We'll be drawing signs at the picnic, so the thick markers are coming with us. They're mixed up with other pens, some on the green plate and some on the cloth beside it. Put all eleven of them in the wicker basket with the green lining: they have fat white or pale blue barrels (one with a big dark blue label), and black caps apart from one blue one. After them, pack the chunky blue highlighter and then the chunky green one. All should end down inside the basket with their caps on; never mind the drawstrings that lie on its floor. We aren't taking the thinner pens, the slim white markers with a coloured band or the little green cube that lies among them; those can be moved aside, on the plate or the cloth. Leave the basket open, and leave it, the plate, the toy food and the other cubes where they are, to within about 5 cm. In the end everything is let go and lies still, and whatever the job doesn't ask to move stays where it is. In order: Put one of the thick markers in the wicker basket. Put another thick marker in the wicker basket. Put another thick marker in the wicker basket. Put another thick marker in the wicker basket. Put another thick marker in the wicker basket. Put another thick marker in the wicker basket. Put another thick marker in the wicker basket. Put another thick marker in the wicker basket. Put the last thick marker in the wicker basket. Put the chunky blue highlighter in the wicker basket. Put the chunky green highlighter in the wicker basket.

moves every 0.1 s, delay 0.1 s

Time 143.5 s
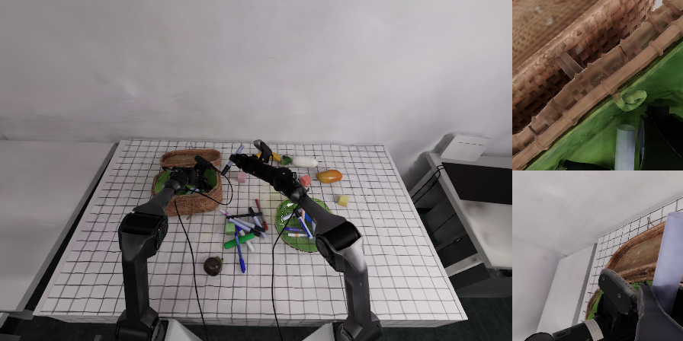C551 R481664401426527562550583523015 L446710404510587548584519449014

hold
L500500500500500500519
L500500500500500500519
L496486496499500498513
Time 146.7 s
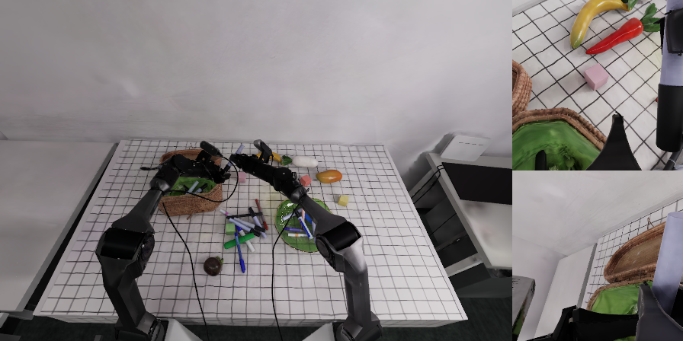C551 R481664401426527562550583523015 L473675391554570547573489432053

L508496501502502499460
L507495501502502499470
L505495501502501499489
L503495502502501499494
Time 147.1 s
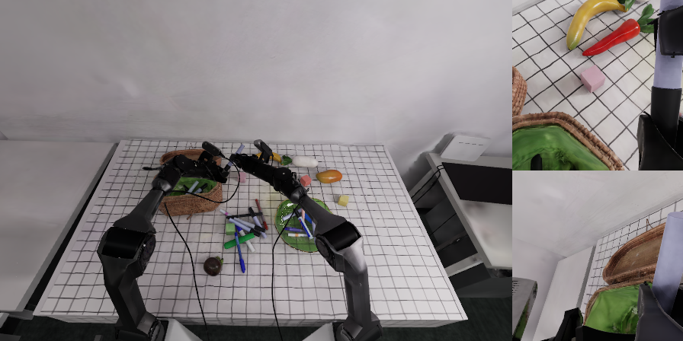C551 R481664402427527563551583523015 L475675391555570546572488432014

L503496502501501499495
L502496501501501500495
L502496501
L501496500
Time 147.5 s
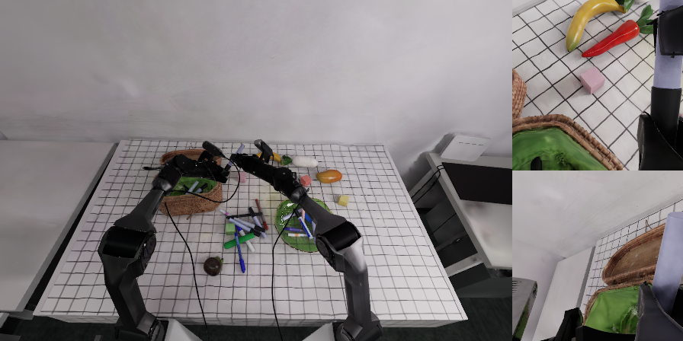C551 R481664402427527563551583523015 L475675391555569546572488431014

R499500499 L501496500
R498499498 L501497500
R498499498 L501497500
R499500499 L501497500
R498500498 L501497500
L501498500
R499500499
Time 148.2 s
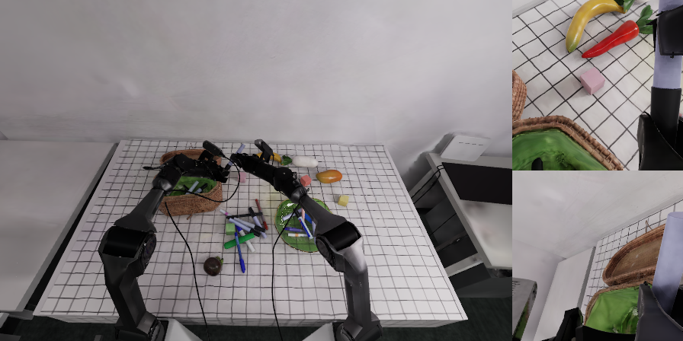C551 R481664402427527563551583522015 L475675391555569546571489431014

R499501499
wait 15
R499500500500500500516
R500500500500500500516
R511499493499500498511 L490503505499500502490
R527498491499502496500 L477509507497501504490
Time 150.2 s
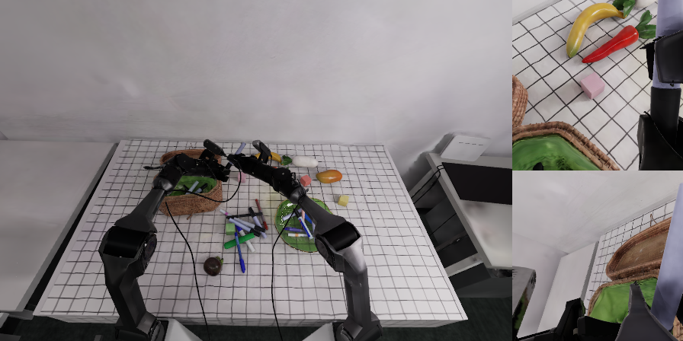C551 R479665400425527560550584523029 L476673392556568548571490431014

R541499488499503492500 L465513511497504508490
R548499488499503489500 L455519514497506512490
R551503489498502485500 L450522512500510517490
R550505488497501484500 L451524506500513520490
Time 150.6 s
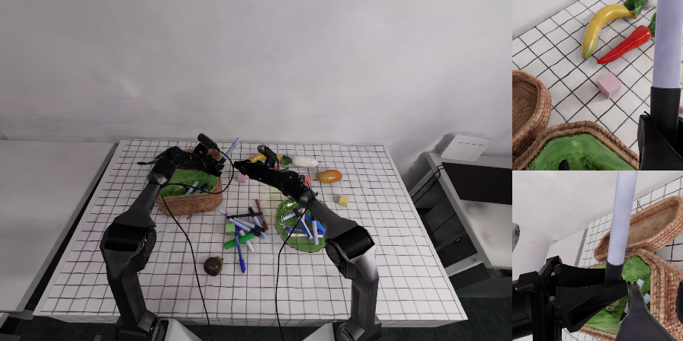C551 R487666392426536557557579523029 L468671397553570548570496428014

R549507488496500483500 L453524500501516521490
R549508488496500482500 L453524497501517521490
R549509488496500482500 L454524495501518521490
R549509487496500482500 L455524493500518521490
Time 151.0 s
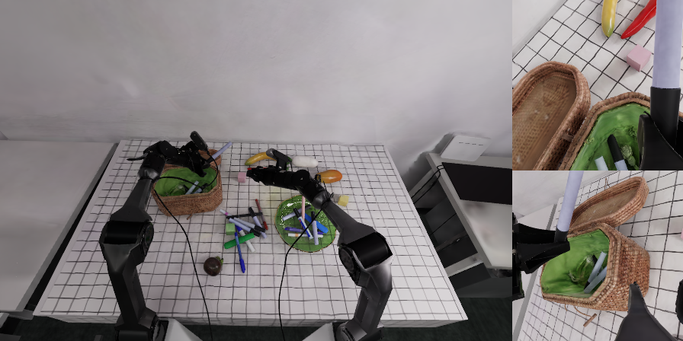C551 R499670385432554550570567522029 L455673400546577545557514419014

R549510488496499482500 L456525492499518521490
R548510488496499483500 L456526492499518520490
R548510488495498483500 L458528492498519520490
R547510488495497483500 L458530491497519520490
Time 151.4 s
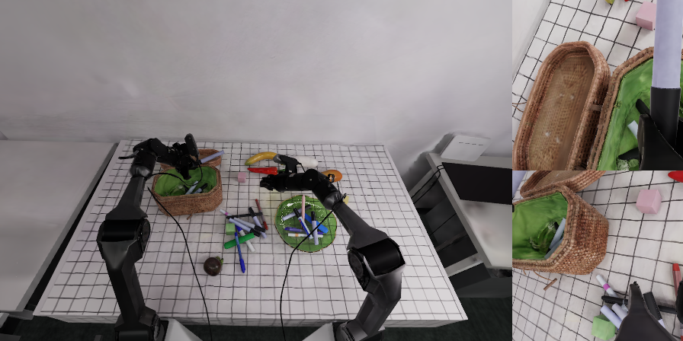C551 R512675378442571541582553523029 L443676400538582542536529411014

R547510488495497483500 L461532491496518521490
R546509488495496483500 L463534491495518521490
R546508488495496484500 L467537492493517521490
R545508488495496484500 L469540492492517521490
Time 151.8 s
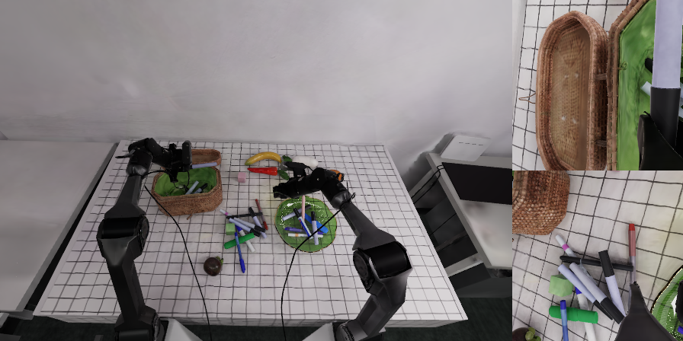C551 R525681370455585528589538526029 L434681399527588539511537408014

R544508489496495485500 L473544492490516520490
R543509490496494485500 L476547492489516520490
R543510489495494486500 L481545491489514518490
R542511489495495487500 L487541491489512515490
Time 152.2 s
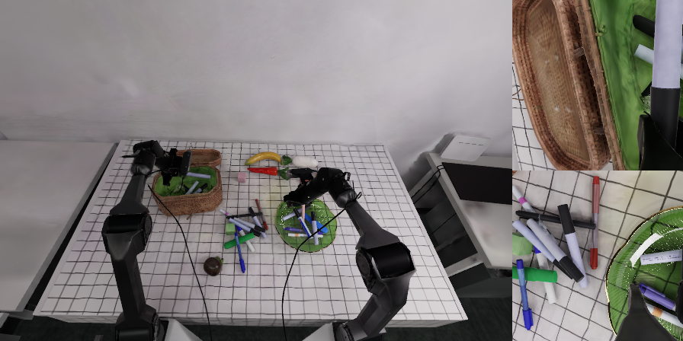C551 R537686364469594515591525532029 L426691400514594532488534407014

R531508494497497491500 L490531491491508510490
R526508496498498493500 L491526491492505507490
R524509497498499495500 L491524491493504505490
R519507499499500496500 L492522492493503504490
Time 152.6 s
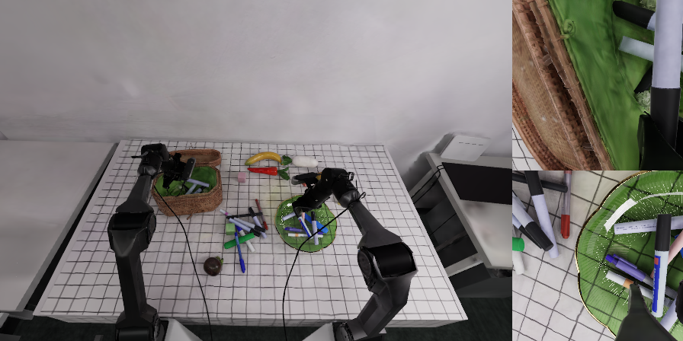C551 R545689359478597507591517537029 L425696399507596528477529407014

R517506500499501497500 L492524491493503504490
R515506501500501498500 L492527491492503505490
R515507501500501498500 L492528491492503505490
R515508501499501498500 L492529490492503504490
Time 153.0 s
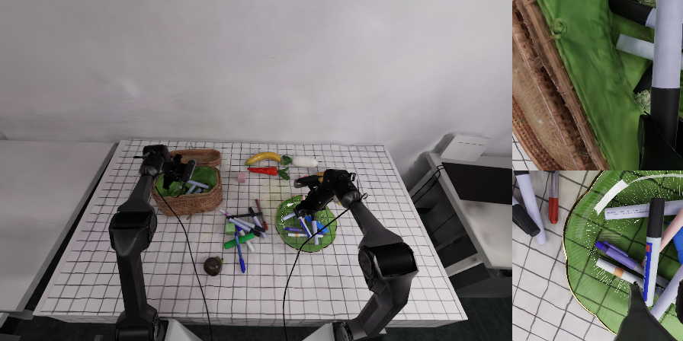C551 R549691357482598504591516539029 L425699400506596527475527407014

R512505502 L492525490493503503490
R511505503 L492524490494502503490
R511506502500502499500 L492524490494502503490
R511507503 L492523490494501502490
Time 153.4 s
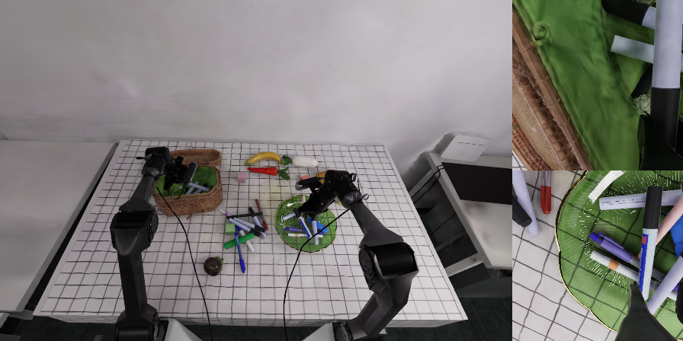C551 R551693356483599501590515540029 L425702399505597526473526407014

R511507503 L492520490494501502490
R511508503501503499500 L493518490494501502490
R510508504501503499500 L493517490494501502490
R508505505502503500500 L493516490494501502490
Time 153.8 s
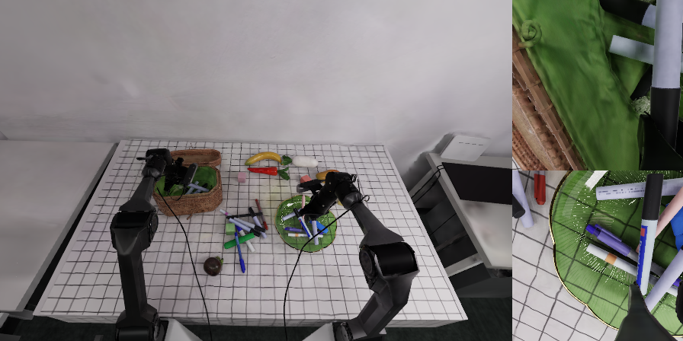C551 R553695354484599499590515541029 L424703400504596526473526407014

R507503506502503500500 L493516490493501502490
R507502507502503500500 L493514491494501502490
R506502508503503500500 L494510493495501501490
R506502508503503500500 L496505495
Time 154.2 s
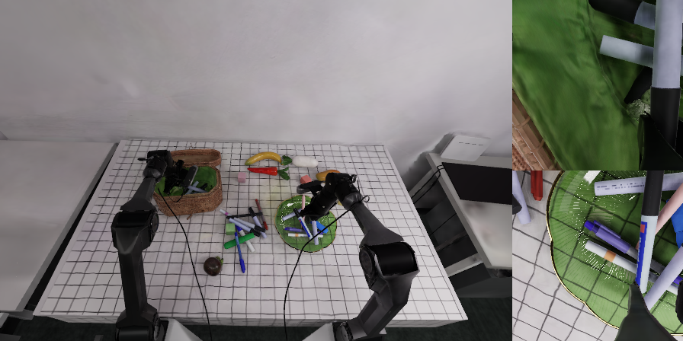C551 R553695354485599498590515541029 L424707398503597523472523407014

R506501509503503501500 L498501497
R505501507503503500500
R503501506502502500500
R500501503
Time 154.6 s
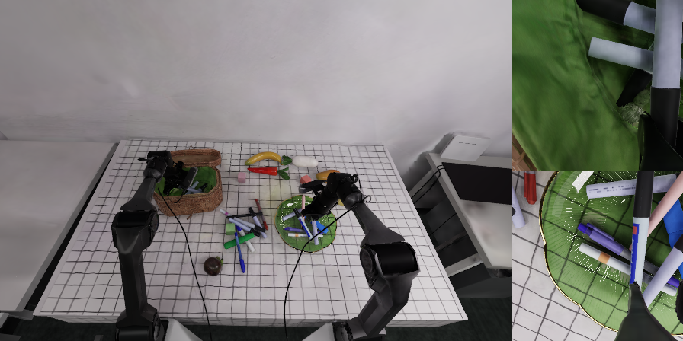C551 R555696355485599499591514539029 L423708397503598521471521407014

hold
hold
hold
hold
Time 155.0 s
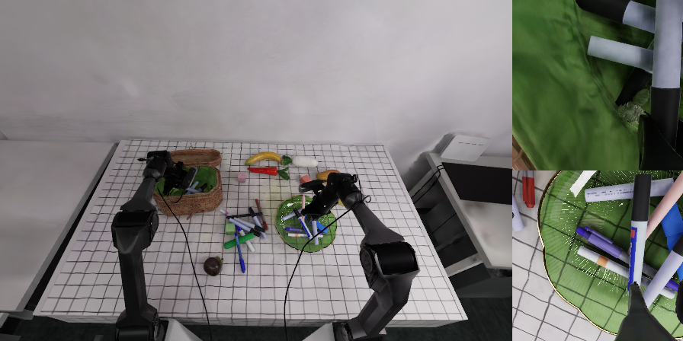C551 R555696356485599500591514539029 L423708397503598520471520406014

hold
R498512500 L500499501501500500519
R497524499498500500500 L500500501501500500519
R495533499497500500500 L504485499501500500513
R493536499496500500500 L508471496501500500500
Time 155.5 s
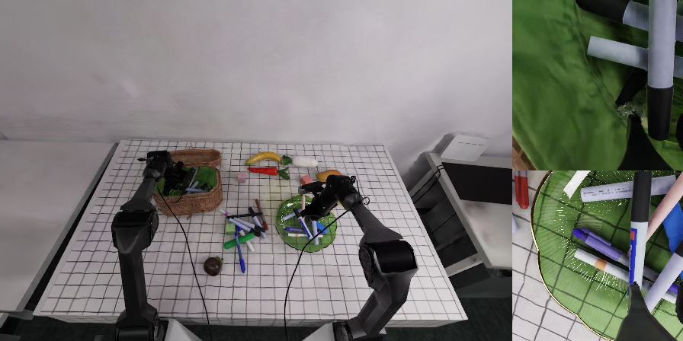C551 R555700355485599499592514538029 L423707397503598520471520407031

R493524500 L507473497
R492521500 L513468494504501499500
R492522499 L521466490505501498500
R493518499 L520473491504501498500
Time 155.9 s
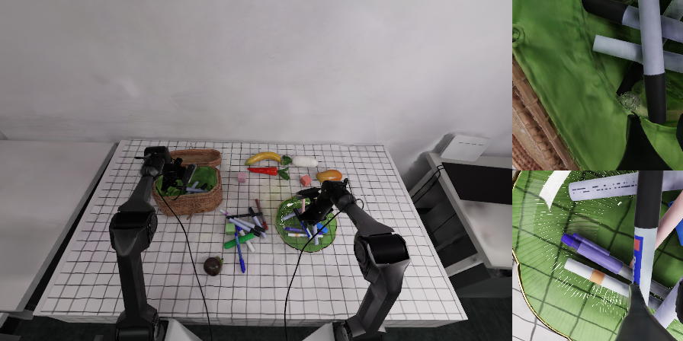C551 R554710355486599496592514537029 L424700396503598522470522407031

R493515499 L525475489503501496500
R492511499 L530476486502501495500
R493507499 L536476483502502494500
R494504499 L540475481502502493500
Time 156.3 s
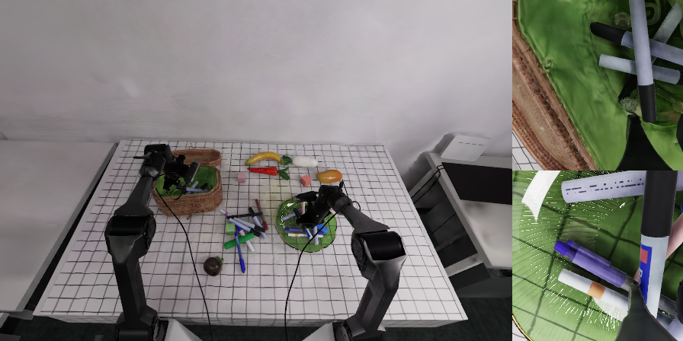C551 R554715355486599496592514537029 L430691393506597526469526409031

R495501499 L542478480501502493500
R495500499 L543481479501502493500
R495500499 L543485478500502493500
R494500499 L543487477499502492500
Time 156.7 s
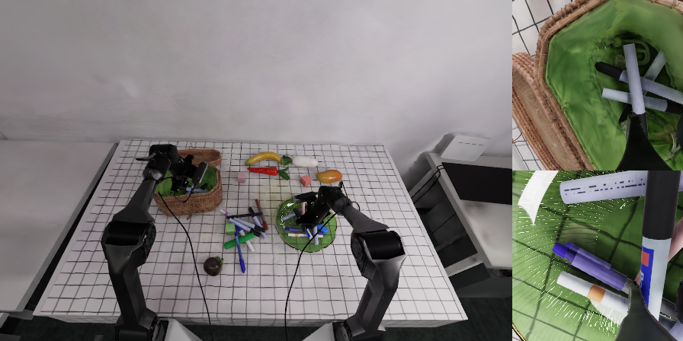C551 R553715355486599497592514537029 L442685386512596527467529410031

R495500499 L544491476498502492500
R497500499 L544493476497502492500
R499500500500499501478 L544497476496502493500
R500500500500499501478 L544499476495502493500
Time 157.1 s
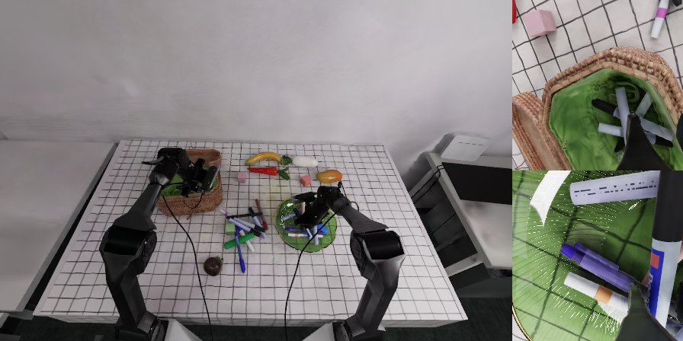C551 R552715355485599496591515537024 L454682379519595524466529411031

R500500500500500500490 L544501475495502493500
R501500500500500500494 L544502474494502493500
R501490500500501500494 L543503474494502493500
R501481500501501500494 L543504475494502493500
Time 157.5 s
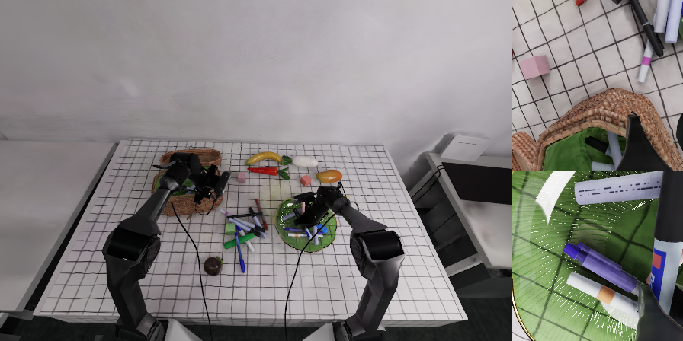C551 R552715355485599496591516538015 L467683372524595518464526410031

R499468500 L541506476494502493500
R497455502503501500490 L540506477494502493500
R497459502503500500490 L531504483496501494500
R493462502503500499490 L532505484496501494500
